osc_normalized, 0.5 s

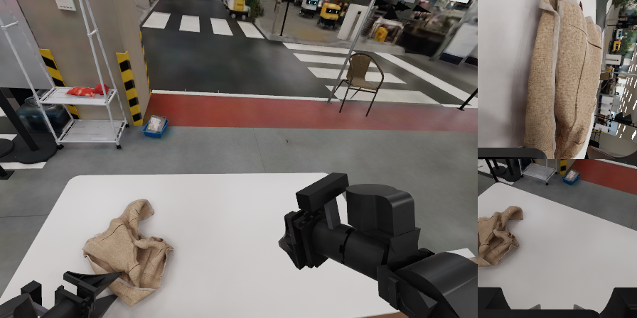R 327 -163 340, 70 34 -63, 43 -90 -1, 40. L 364 250 64, 78 -42 -46, 42 -20 89, 74. Camera 147 23 750, 71 -19 -68, -15 -98 12

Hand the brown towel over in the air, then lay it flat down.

[0.000, 0.000, 0.000, 0.000, 0.000, 0.000, -0.10, -0.296, 0.179, 0.537, -0.002, 0.004, 0.011, -1.00]
